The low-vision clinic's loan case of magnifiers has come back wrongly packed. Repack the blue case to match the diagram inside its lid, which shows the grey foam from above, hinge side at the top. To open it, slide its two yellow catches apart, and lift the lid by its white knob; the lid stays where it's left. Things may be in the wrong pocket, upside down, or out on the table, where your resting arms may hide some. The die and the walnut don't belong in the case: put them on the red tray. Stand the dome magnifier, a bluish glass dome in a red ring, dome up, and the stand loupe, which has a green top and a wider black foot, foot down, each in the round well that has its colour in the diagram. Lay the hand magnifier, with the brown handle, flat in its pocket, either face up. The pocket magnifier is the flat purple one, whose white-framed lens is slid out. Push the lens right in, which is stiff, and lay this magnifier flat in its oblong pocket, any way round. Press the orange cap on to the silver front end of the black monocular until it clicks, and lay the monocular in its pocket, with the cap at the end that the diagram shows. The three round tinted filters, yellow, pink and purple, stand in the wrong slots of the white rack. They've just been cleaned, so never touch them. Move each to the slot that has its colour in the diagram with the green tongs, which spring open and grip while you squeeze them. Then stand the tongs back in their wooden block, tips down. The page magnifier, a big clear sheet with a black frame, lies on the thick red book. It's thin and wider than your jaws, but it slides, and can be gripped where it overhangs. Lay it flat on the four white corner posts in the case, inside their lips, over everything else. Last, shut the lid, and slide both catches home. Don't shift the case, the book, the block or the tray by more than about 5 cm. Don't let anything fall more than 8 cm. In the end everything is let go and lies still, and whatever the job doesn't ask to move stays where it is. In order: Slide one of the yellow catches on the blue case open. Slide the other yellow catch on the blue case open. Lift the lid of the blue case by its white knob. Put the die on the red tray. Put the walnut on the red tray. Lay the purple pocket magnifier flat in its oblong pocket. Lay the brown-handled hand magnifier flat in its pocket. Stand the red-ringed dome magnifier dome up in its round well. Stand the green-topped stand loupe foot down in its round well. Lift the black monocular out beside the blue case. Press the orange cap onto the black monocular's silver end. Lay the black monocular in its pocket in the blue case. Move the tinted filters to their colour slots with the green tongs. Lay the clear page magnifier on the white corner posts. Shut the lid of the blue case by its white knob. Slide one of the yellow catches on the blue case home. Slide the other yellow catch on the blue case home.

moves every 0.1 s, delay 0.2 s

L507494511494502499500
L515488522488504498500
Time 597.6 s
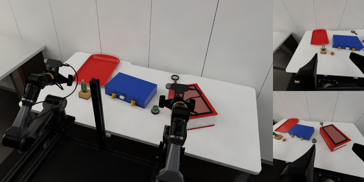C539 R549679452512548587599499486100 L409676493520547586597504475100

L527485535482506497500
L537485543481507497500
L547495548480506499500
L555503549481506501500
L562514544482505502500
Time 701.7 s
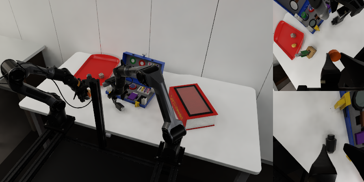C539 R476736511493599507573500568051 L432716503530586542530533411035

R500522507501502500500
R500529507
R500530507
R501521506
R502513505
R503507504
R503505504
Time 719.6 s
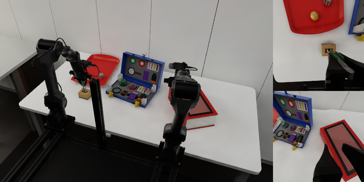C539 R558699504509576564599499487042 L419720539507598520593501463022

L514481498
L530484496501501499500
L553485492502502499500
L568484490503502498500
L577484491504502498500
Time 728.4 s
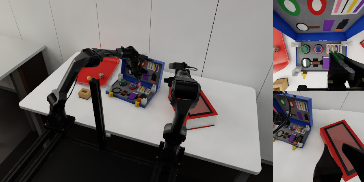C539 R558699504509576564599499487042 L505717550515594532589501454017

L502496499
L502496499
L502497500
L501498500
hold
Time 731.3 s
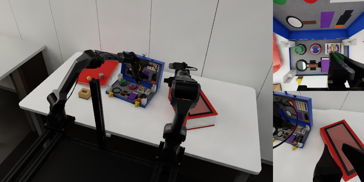C539 R558699504509576564599499487042 L507725548516594531588500453017

L502494501
L502495501
L501496501
L501498501
hold
hold
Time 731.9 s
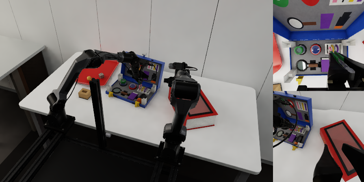C539 R558699504509576564599499487042 L507724548517593532588500453017

hold
L500490500
L499481501
L498476501
L496475500
L496485499
L496494498
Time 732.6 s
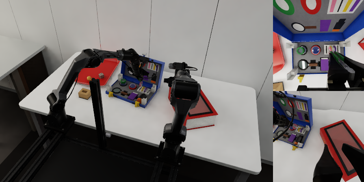C539 R558699504509576564599499487042 L508717549519592534588499453017

L497501497497500502500
L498502496497500502500
L498502496
L498504497
L498505497
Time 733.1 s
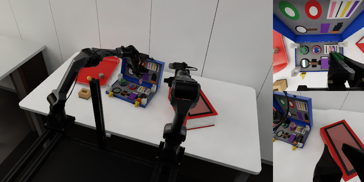C539 R558699504509576564599499487042 L507714549518593533588500453017

L499504498
L499503499
L500502500
L500501500
hold
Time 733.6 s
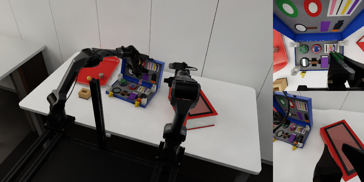C539 R558699504509576564599499487042 L507715549517593531588500453017

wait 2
L499506502
L499511504
L499516504
L500520503
L502522500
L504521498
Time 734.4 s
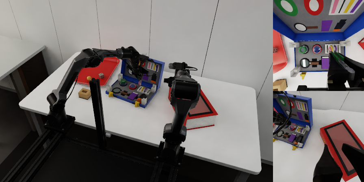C539 R558699504509576564599499487042 L506719550516594531588500453017

L503514499
L502508500
L501503500
L501502500
L501502500
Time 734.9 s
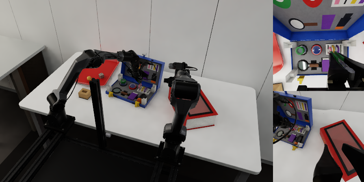C539 R558699504509576564599499487042 L507724550517594531588500453017

hold
hold
hold
hold
hold
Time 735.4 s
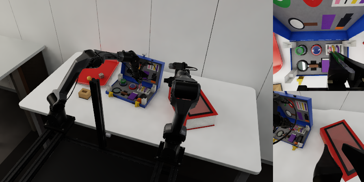C539 R558699504509576564599499487042 L507724550517594531589499454017

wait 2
L499491500
L498482500
L497475501
L497470501
L498476502
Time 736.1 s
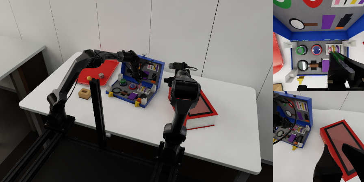C539 R558699504509576564599499487042 L506722549516594531589500454017

L498485501
L498492501
L498494501
L499494501
L499494501
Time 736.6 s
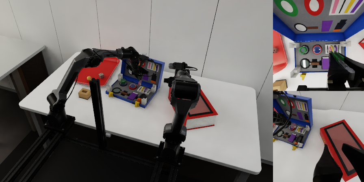C539 R558699504509576564599499487042 L506718550517593532588500453017

L499495501
L500496500
L500497500
hold
hold
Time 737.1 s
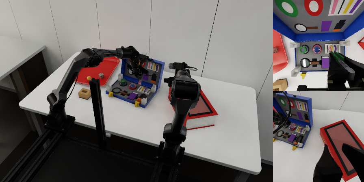C539 R558699504509576564599499487042 L506716549517593531588500453017

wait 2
L502505502
L503510504
L503516503
L501523502
L503525500
L504526499
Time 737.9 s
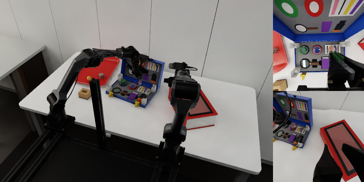C539 R558699504509576564599499487042 L507718550517593532588500453017

L503521498
L501515499
L500510500
L500509500
L500509500
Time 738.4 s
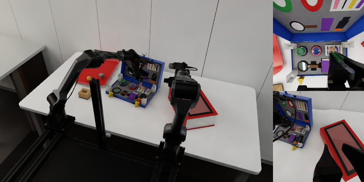C539 R558699504509576564599499487042 L507722550517593531588499453017

L500509500
L499507499
L499505499
L500502500
hold
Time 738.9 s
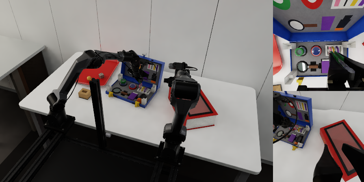C539 R558699504509576564599499487042 L507724550517594531589499454017

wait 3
L500490500
L499481500
L498474500
L497469501
L498476500
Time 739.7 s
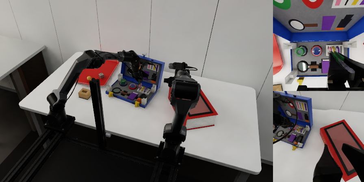C539 R558699504509576564599499487042 L507722551516594531589500454017

L498485500
L498492500
L498494500
L498494500
L498494500
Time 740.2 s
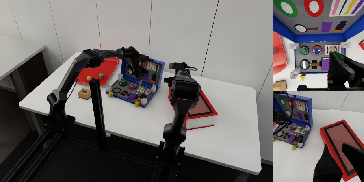C539 R558699504509576564599499487042 L507718551517593532588500453017

L499495500
L500495500
L500497500
hold
hold
